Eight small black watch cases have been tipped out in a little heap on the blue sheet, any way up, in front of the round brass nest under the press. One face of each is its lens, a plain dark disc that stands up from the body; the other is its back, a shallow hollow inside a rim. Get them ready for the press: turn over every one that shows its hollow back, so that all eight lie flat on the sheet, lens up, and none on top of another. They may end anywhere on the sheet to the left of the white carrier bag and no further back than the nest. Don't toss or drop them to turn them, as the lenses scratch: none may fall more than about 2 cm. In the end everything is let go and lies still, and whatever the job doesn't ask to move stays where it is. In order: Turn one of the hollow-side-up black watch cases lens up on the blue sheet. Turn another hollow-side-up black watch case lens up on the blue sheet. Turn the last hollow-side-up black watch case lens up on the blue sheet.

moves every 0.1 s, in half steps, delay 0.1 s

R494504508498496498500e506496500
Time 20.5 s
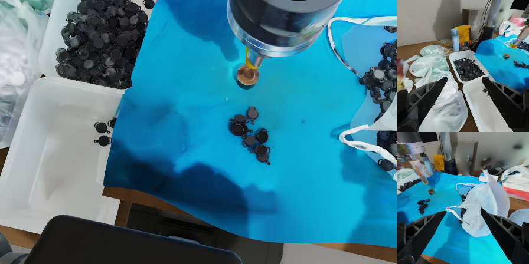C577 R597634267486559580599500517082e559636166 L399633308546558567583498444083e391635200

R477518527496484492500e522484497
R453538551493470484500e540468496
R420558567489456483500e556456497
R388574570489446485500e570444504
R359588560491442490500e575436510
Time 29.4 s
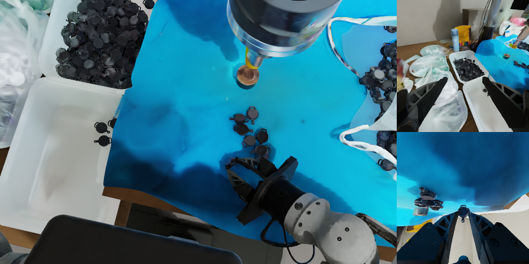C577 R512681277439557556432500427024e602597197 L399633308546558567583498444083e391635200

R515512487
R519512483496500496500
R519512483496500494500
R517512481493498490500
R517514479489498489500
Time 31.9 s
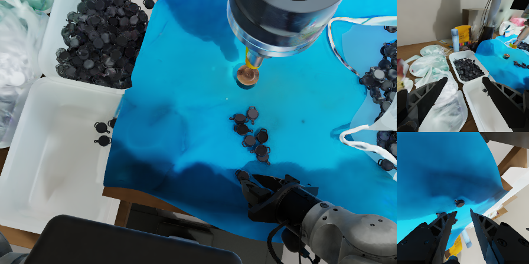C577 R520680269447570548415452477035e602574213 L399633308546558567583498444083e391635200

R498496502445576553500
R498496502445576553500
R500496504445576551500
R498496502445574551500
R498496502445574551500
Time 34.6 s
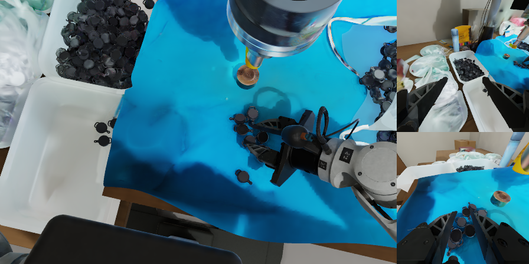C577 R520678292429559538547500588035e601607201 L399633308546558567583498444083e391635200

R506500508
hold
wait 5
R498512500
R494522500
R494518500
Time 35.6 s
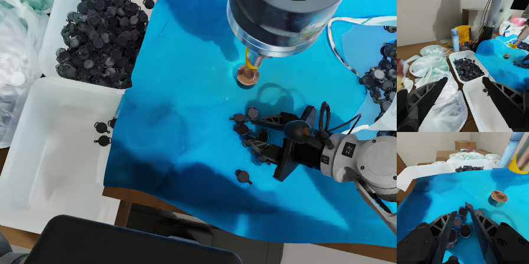C577 R521679293428559538546500589035e600610202 L399633308546558567583498444083e391635200

R494514502
R494516504
R496512502
R498512502
R496514502
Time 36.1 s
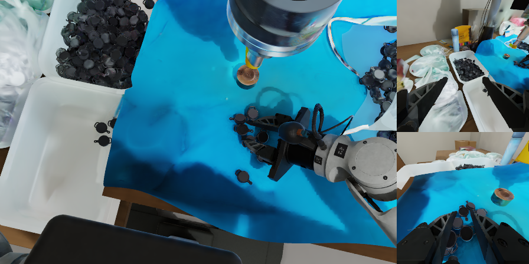C577 R520683294428558538546500589035e599614202 L399633308546558567583498444083e391635200

R496512500
R498508500
R498508502
R498506502500500500483
R500502500500502500483
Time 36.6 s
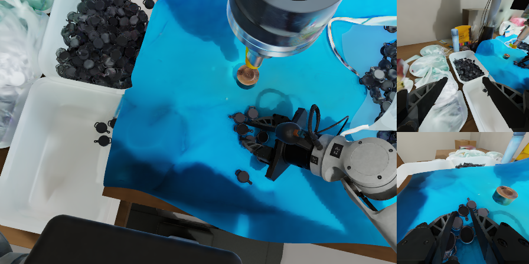C577 R519685294428558538546500589032e598617202 L399633308546558567583498444083e391635200

R500502498498502498490
R500500498498500498495
R500496498500500500495
R500490500500500500495
R500480500500500500505
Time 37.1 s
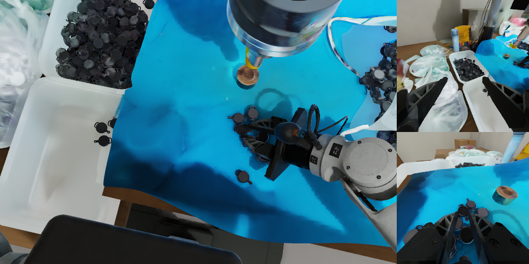C577 R519685294429559538547500588024e598616202 L399633308546558567583498444083e391635200

R500472500
R500470500
R500478502
R500488502
R500496500
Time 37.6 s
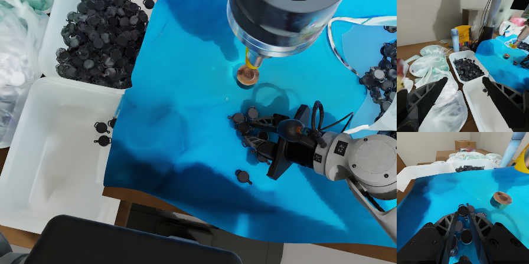C577 R519679294428559538547500589024e599613202 L399633308546558567583498444083e391635200

R500498500
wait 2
R492498498512492493508
R484500495523482489500
R475500489527476488500
R475500489527476488500
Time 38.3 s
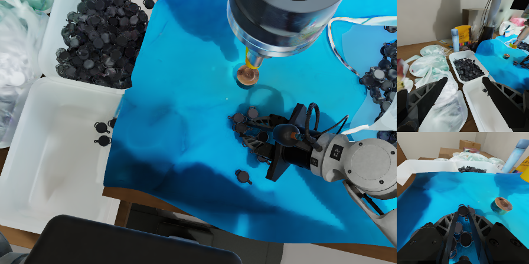C577 R517679294429559538538487591024e599613202 L399633308546558567583498444083e391635200

R473498491529478488500
R473498491529478488500
R473500489527478488500
R475500491527478486500
R473498491529478486500
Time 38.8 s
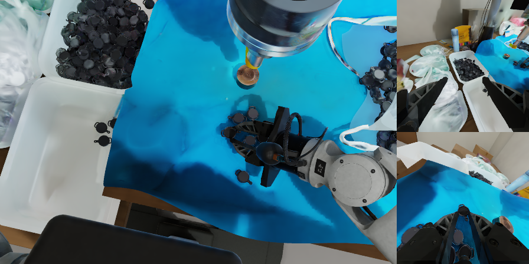C577 R512680291428557539516459590024e599614202 L399633308546558567583498444083e391635200

R473498491529478488500
R473500489529476488500
R475500491529478488500
R473498491529478488500
R473498489527478488500
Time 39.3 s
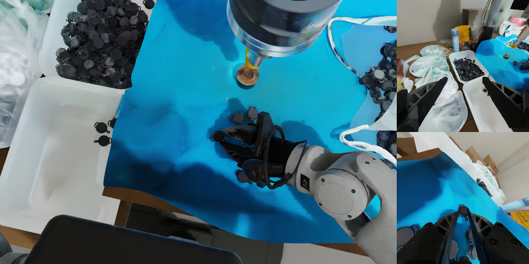C577 R506680289427556539492436576024e598616203 L399633308546558567583498444083e391635200

R484498495545466477500
R492498498564452466500
R496498500568448464500
R498498500568448464500
R500498500568448464500
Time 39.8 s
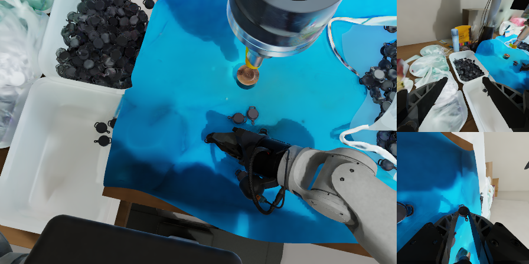C577 R503680289426555539450417525024e598617203 L399633308546558567583498444083e391635200

R500500498568448464500
R500500498568448464500
R500500498566450464500
R500500500568450464500
R498498500568448464500
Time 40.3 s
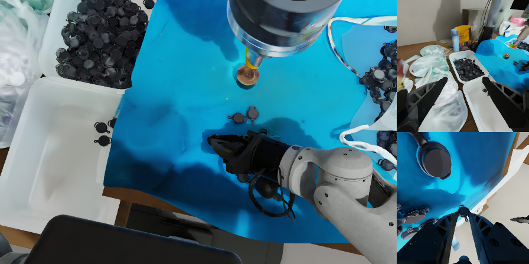C577 R503680289427555539433448447024e598616205 L399633308546558567583498444083e391635200

R498498498568448464500
R498498500570448464500
R500506496539470480500
R502512496508492496500
R512514493
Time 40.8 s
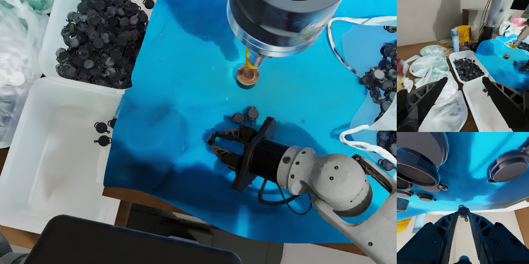C577 R503680288426555539453500412024e599614206 L399633308546558567583498444083e391635200

R518510491
R521510489498500496500
R519510487496500494500
R517508487494500492500
R519510487493500488500
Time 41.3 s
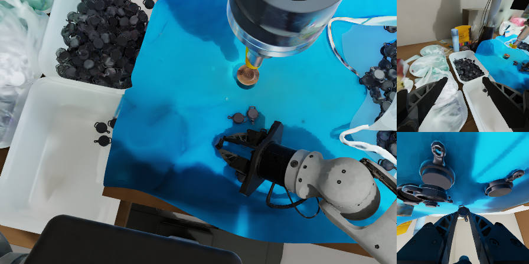C577 R507682287428557538453500412024e600611205 L399633308546558567583498444083e391635200

R514508491495500490500
R512510493493500488500
R514512493493500484500
R510508495495500490500
R506506498498500494500
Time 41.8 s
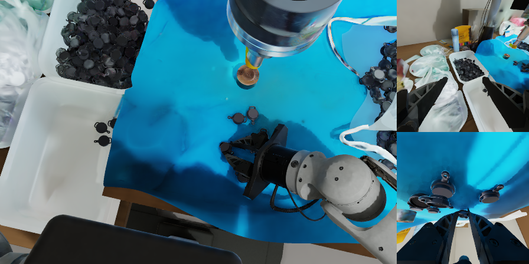C577 R511685284434567535453500412024e601609205 L399633308546558567583498444083e391635200

R506506498496500492500
R502504500498500494514
R500500502500498500512
R498498500500500500507
R500498502
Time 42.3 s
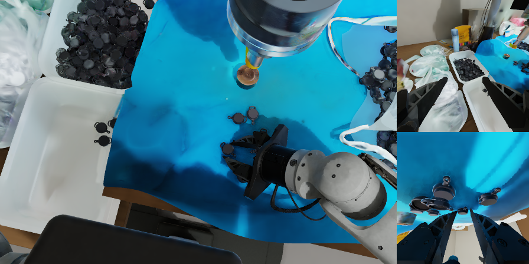C577 R512686284437570533453500412035e601609205 L399633308546558567583498444083e391635200

R500488500
R502482500
R504478500490510507500
R504476500481522511500
R506478500479526511500
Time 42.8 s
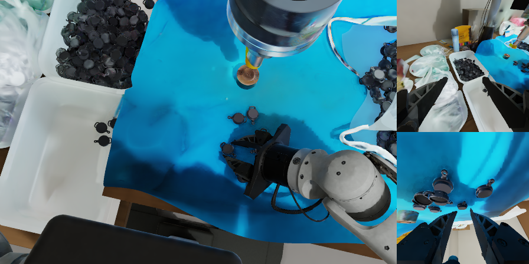C577 R512682284436569533448493415035e601607205 L399633308546558567583498444083e391635200

R502478496477524511500
R502490498457546520500
R502496500438568532500
R502502496432574536500
R500502498430576536500
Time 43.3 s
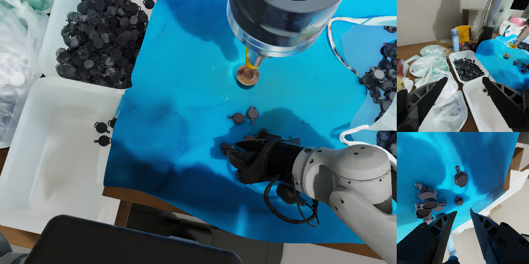C577 R512678284436569534424452455035e602605204 L399633308546558567583498444083e391635200

R500504498428576536500
R500502498428576538500
R502502498428578538500
R502504498430576536500
R502504496432574534500
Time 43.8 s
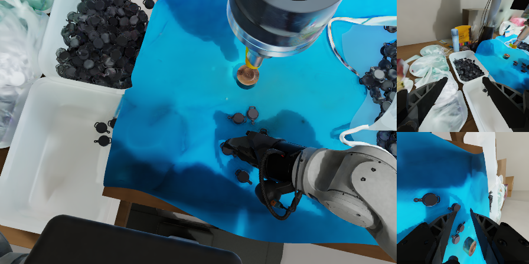C577 R512678284436569534449429548035e601606203 L399633308546558567583498444083e391635200

R500502496432572534500
R498500496430572536500
R498500498432574536500
R500502500432574536500
R498500498432574538500
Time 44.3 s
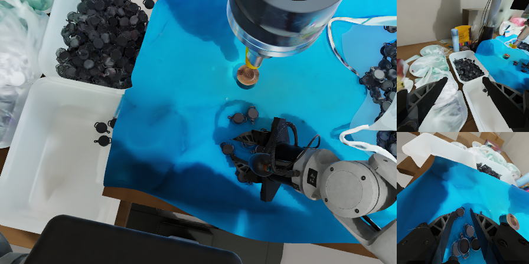C577 R512679284437570534522474594035e601607202 L399633308546558567583498444083e391635200

R500500500461542520500
R502502498492508502500
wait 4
Re500500502
R500500502500494502500e500502506
R502500506498486506500e501506514
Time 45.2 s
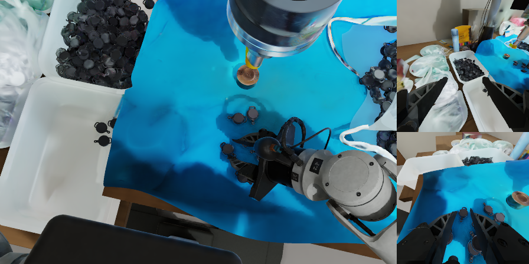C577 R512679283436569533546500589035e601608202 L399633308546558567583498444083e391635200

R511500509498480506500e501508522
R517500511498476504500e502506530
R525498511496472502500e502504536
R533496508496470500500e502500538
R542496508498470496500e502496540
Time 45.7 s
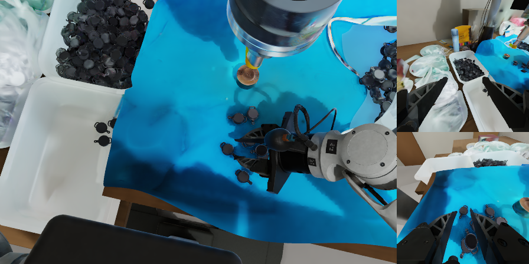C577 R515678283427567515525505597035e601608208 L399633308546558567583498444083e391635200

R550494503496468494500e502492538
R554492503496472494500e502490536
R552492503496476492500e502488530
R544494502496482492500e501488524
R528496504498490496500e501492516
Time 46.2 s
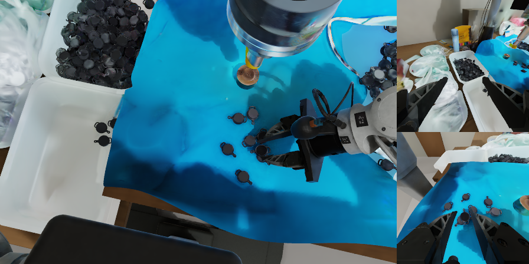C577 R527677282430571493499509600035e602606216 L399633308546558567583498444083e391635200

R512500503e500496506
hold
hold
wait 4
R498508496494500498500
R496518494488500499500
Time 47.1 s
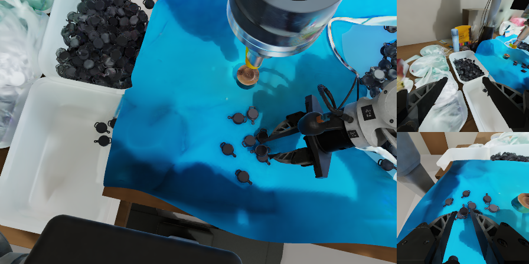C577 R530677283431571490497511599035e602606218 L399633308546558567583498444083e391635200

R498518496490500501500
R498516498
R496518498
R494520498
R496514500
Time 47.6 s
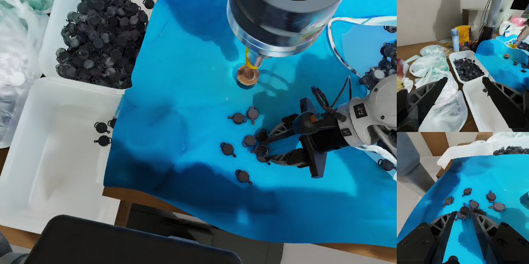C577 R529681282431571486496516599035e601608221 L399633308546558567583498444083e391635200

R498508500
R498508500
R498506498500500500483
R498504498500500500483
R500502500500500500490
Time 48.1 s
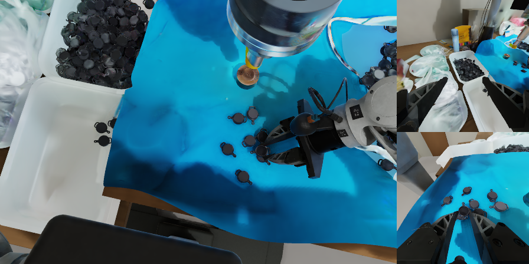C577 R528682282431571486496516599026e601609221 L399633308546558567583498444083e391635200

R500502500500500500494
R500496498500500500494
R500492498500500500495
R500480500500500500505
R500470502
R500468502
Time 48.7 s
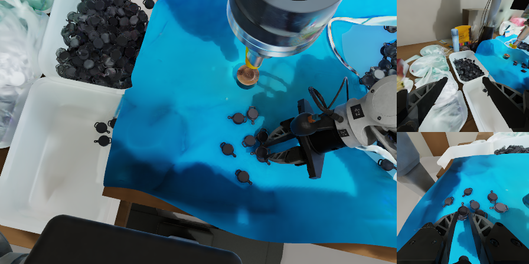C577 R528680282431571486496516599024e601608221 L399633308546558567583498444083e391635200

R500476500
R500488502
R500494502
hold
hold
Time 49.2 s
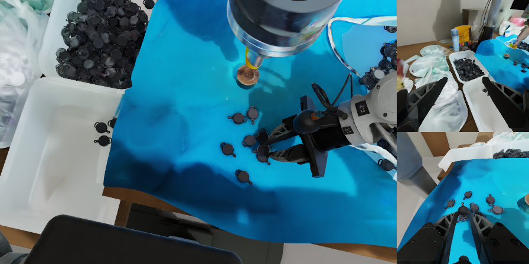C577 R528677282431571486496516599024e602607220 L399633308546558567583498444083e391635200

R497498490514494505508
R495500480529488510500
R494506472531484510500
R492504472531484508500
R490504472533486508500
R492504470535486508500
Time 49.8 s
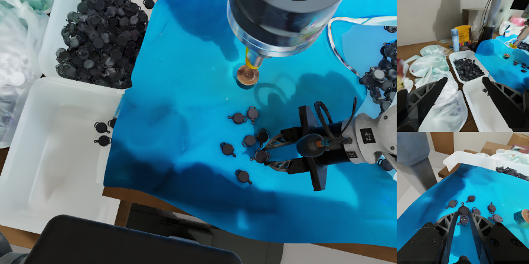C577 R527677278426568496484488598024e603603213 L399633308546558567583498444083e391635200

R492506468533484508500
R490504468533486508500
R490504470532486506500
R492504468532486506500
R490502470534488504500
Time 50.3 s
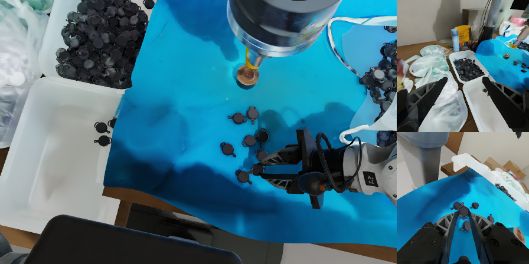C577 R525678272422562507473456586024e603596204 L399633308546558567583498444083e391635200

R492504468534488504500
R490502468534488504500
R490504470532488502500
R490502468532488502500
R490502470534490502500
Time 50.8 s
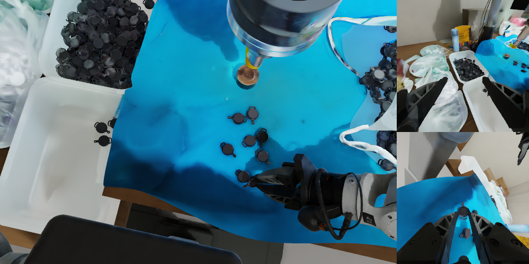C577 R523678266419556518465430562024e603591199 L399633308546558567583498444083e391635200

R492504470534492500500
R490504470534492498500
R493502480553474489500
R495500488573456480500
R498498498579450476500
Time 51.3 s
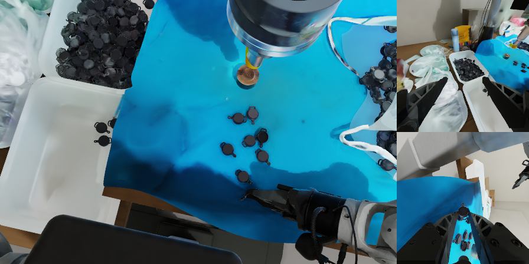C577 R521679261418551527453414520024e602587196 L399633308546558567583498444083e391635200

R500498500579450476500
R500496502579452476500
R500498502579452476500
R498496500579450476500
R498496500579450476500
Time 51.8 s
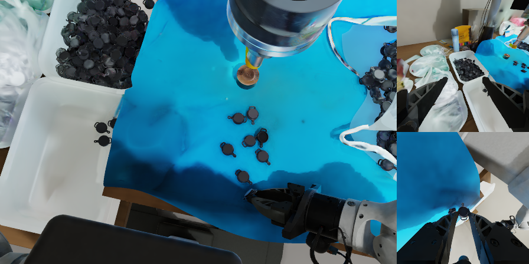C577 R522679261418551526445445437024e602587196 L399633308546558567583498444083e391635200

R498496500579452476500
R500498500581452475500
R500504498545472485500
R502510498508494498500
R512512495
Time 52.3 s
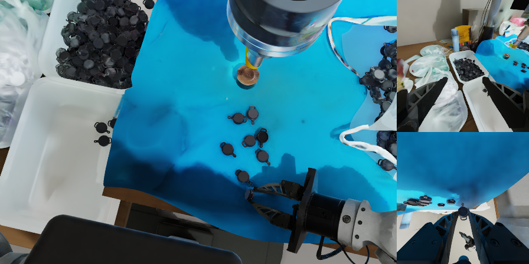C577 R522679261418551527469500405024e602587196 L399633308546558567583498444083e391635200

R520510491
R522510491498500496500
R524510491498500492500
R521510489495500486500
R524512491493500482500
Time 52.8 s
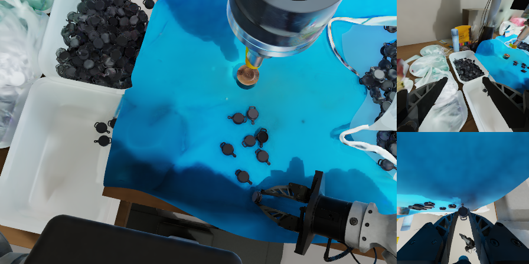C577 R526682259420554526469500405024e602586196 L399633308546558567583498444083e391635200

R512506495497500488500
R508506498497498486500
R512510495495500482500
R508504498497500486500
R506506498497500490500
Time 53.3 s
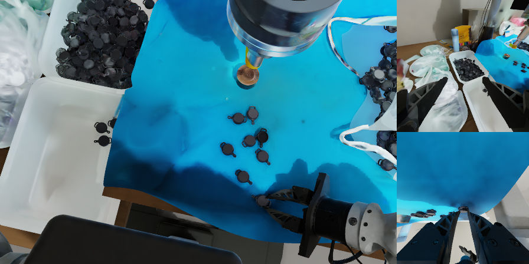C577 R530684258428566524469500405022e601583194 L399633308546558567583498444083e391635200

R506508498495500490500
R506508498498500494514
R506504498500498496512
R502500500500500498507
R500498500
